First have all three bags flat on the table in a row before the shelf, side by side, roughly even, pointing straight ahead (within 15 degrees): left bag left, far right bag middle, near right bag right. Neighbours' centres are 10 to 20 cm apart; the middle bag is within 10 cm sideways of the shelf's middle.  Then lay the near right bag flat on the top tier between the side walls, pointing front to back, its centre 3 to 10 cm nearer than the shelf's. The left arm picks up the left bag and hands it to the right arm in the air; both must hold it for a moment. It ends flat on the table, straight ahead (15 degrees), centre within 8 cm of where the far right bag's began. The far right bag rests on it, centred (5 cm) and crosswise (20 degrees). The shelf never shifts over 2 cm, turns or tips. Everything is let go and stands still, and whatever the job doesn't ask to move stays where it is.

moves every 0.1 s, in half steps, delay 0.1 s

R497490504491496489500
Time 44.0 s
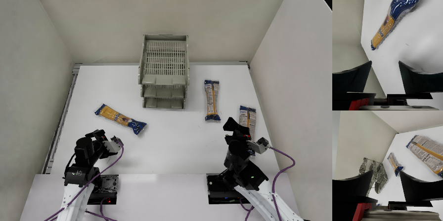C559 R578692348542509590546584470086 L426721345522550584539574445085

R493480509479492478500
R481464526459482461500
R475442539447474448500
R463440563437464443500
R451454578433456444500
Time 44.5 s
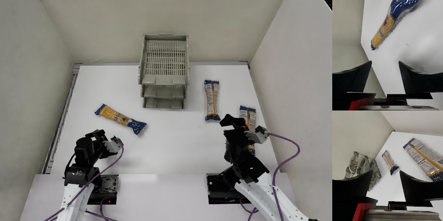C559 R575688355539527588569555453086 L426721345522550584539574445085

R450476601429448446500
R450492615427442450500
R461514628431440460500
R468526635436438470500
R480544631443438479500
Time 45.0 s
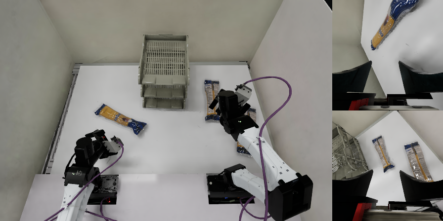C559 R570694378527562573591508460086 L426721345522550584539574445085

R489548628452440486500
R501560621459442493500
R508568616464446498500
R512560595474454503500
R509544577482462504500
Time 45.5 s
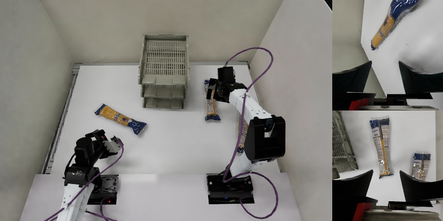C559 R572711397512582556599497484086 L426721345522550584539574445085

R502510548495472505500
R498484532504482503500
R497470523510490503500
R499466522510494501500
R503466522510498501500
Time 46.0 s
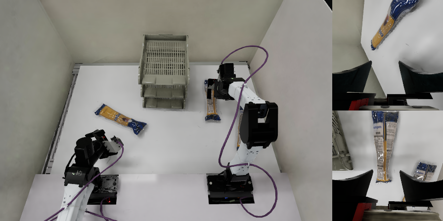C559 R572716400504586551600498495086 L426721345522550584539574445085

R503466522510498501500
R504470520510500501500
R504480514508500499500
R503488508
R501488506
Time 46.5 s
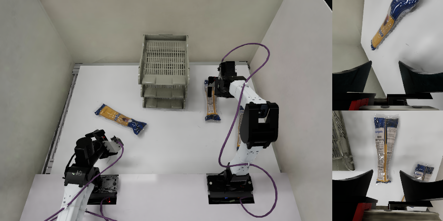C559 R572714402503585553600499496086 L426721345522550584539574445085

R501488506
R501488506
R501490506
R501490506
R501490506
R500492504
R500496502
hold
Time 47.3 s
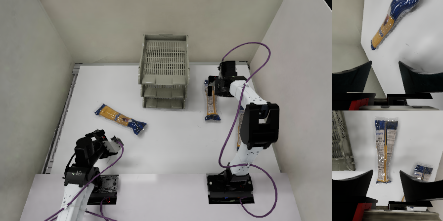C559 R572712403503583555600499496086 L426721345522550584539574445085

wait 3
R493524509
R486544520
R479566529
R476592531
R476608521492502501500
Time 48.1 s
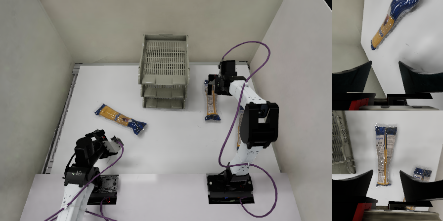C559 R572715407504581558600498496086 L426721345522550584539574445085

R479606511492502501500
R488596499492504503500
R491592491492504501500
R492592485490504501500
R492590481490502501500
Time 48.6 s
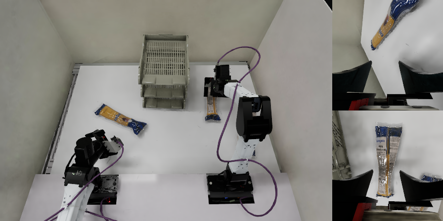C559 R570725411504581559600498496086 L426721345522550584539574445085

R491576479488502501500
R491564479488502501500
R491554479488502501500
R491552479488502501500
R491554475486502502500
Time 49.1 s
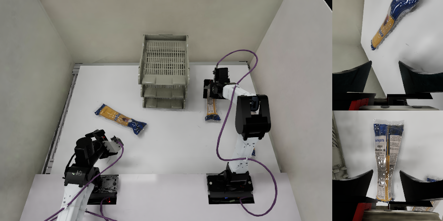C559 R570728411504580560600498496086 L426721345522550584539574445085

R491554475486502502500
R493550473486502502500
R495536478490502501500
R499512490
hold
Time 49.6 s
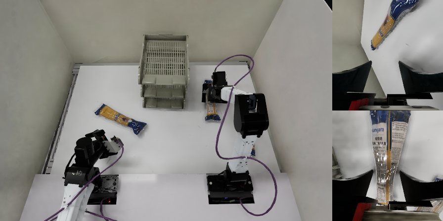C559 R569735408504584554600499495086 L426721345522550584539574445085

R500494504
R500494504
R500494504
R500494504
R500494504
R500494504
R500494504
R500494504
R500494504
R500494504
R500494504
R500494504
R500494502
R500494502
R500494504
R500496502502498500460
R500494502502498500460
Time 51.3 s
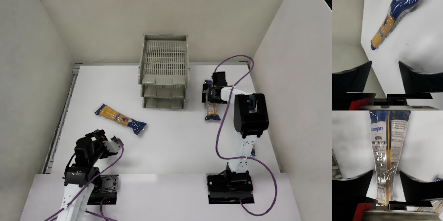C559 R569735408504584554600499494075 L426721345522550584539574445085

R500494502502498500460
R500496502500498500460
R500496502500500500460
R500496502500500500460
R500496502500500500460
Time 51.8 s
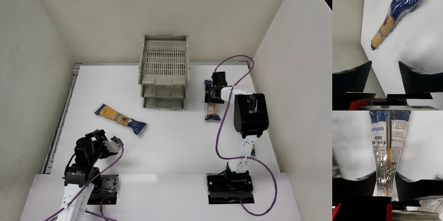C559 R569735408504584554600499494053 L426721345522550584539574445085

R500466502504500500490
R500436502
R500384500510500499490
R500336500514498498490
R497322478522498499490
R495326460528496499490
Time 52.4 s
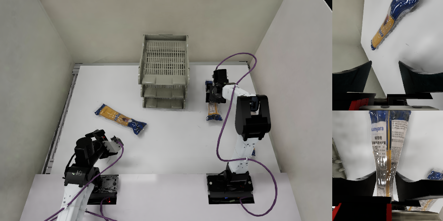C559 R570724404504585552600498495053 L426721345522550584539574445085

R491378410524494499490
R490438364512494499490
R490492332502492498490
R491510330498492498490
R491504340504494500490
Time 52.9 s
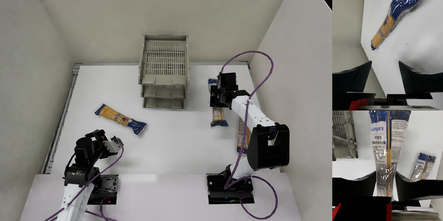C559 R568710378501582558600499500053 L426721345522550584539574445085

R486492349508494499490
R463492359510494501490
R441500364508496501490
R406516389
R384530409498508500490
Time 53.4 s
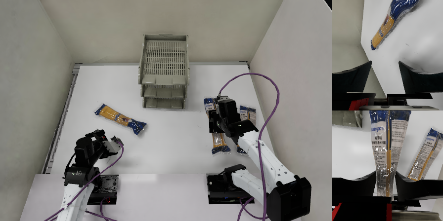C559 R558708348493579562599498513053 L426721345522550584539574445085

R369534453498518500490
R366532488502528500490
R360520521508534501490
R344500543517534508490
R333484555526530515490
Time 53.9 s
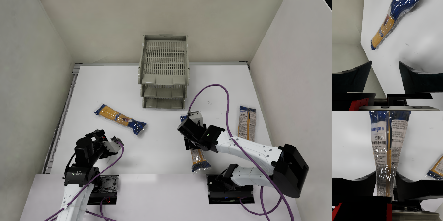C559 R531718337499586552598492517053 L426721345522550584539574445085

R331488553524524517490
R360506545520522514490
R392520539517520508490
R439544532513518505490
R469560528510514503490
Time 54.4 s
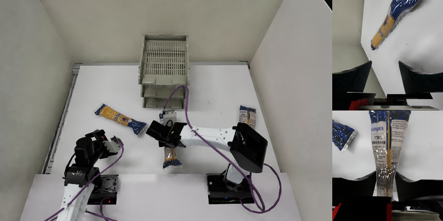C559 R504723341497584554599497511053 L426721345522550584539574445085

R487554526508512503490
R495546523508510503490
R502542518506510499490
R506542513502508500490
R508534513502508498533
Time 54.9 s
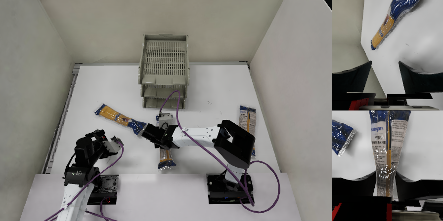C559 R501730343497584554600498509053 L426721345522550584539574445085

R509524511504508500533
R511518511504508500531
R517518508502508496500
R525520505501508492500
R529522503499508492500
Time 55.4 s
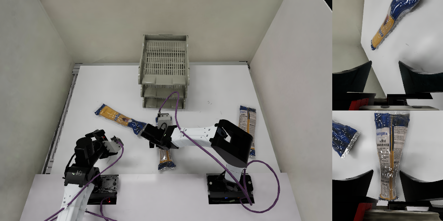C559 R499731344494583556600501509085 L426721345522550584539574445085

R527520503499508490500
R526492501499506490500 L497494494491490491500
R520462498499504492500 L497488488484482482500
R528420497499502492500 L494470481470462465500
R529378503 L493450479462446452500
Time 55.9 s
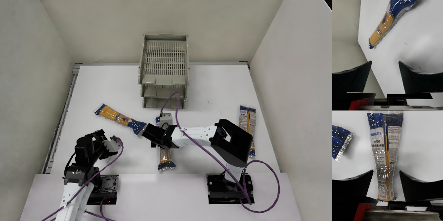C559 R503731344500584555600496506085 L426721343519556581547567442085

R562374515504504502500 L496440482459432445500
R601396522504506502500 L494444485455420443500
R648446522501508494500 L497450492457412445500
R673488517499506488500 L500452498457408449500
R675508513496502486500 L503454510462402452500
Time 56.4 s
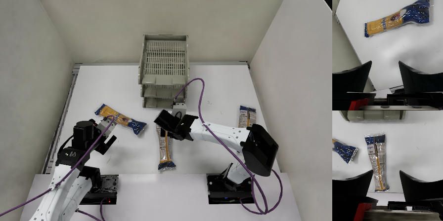C559 R525714351504581559600500493085 L426709343506574567587529460085

R663506512497498490500 L506456517467396458500
R646498521500494498500 L512464533471392463500
R634496524502492502500 L515468542476390469500
R630500526502488502500 L519480556483386476500
R628502527500486502500 L520488566490382483500
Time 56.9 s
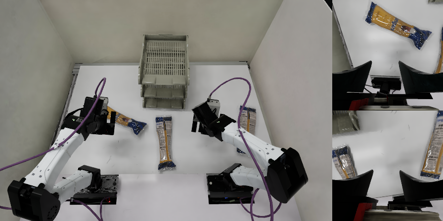C559 R557714354514580558598497481085 L430705351489587549599508508085

R625502531502484502500 L526500579499382490500
R621500536502482504500 L527512587504382498500
R619500538506478503500 L525530594513384505500
R618496544508476503500 L526540598519386510500
R619498550508476503500 L518540580524402513500
